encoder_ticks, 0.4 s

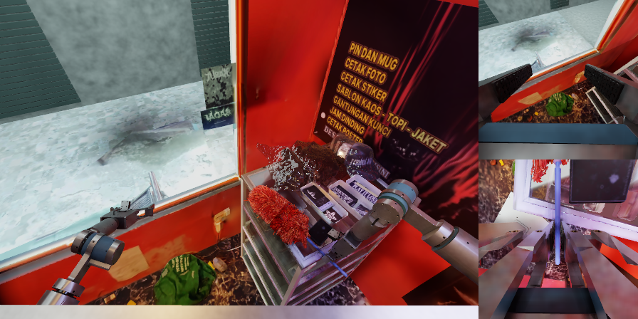R joints 139 -50 -145 -93 60 90 2, 376 -302 239, 11 9 -99, 64 -77 0, 9. L joints -81 -90 103 -101 17 45 -19, 578 403 254, 75 2 -66, 1 -100 -2, 92. Torso joints 331. Base. Camera 50 -2 1039, 71 1 -70, 0 -100 -1
3635,1475,403,986,2729,3067,2072,9,1130,1027,3223,898,2243,2565,1832,92,331,0,0,2048

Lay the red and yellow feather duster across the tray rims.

3646,1484,423,956,2744,3102,2088,0,1130,1027,3223,898,2243,2565,1832,92,331,0,0,2048
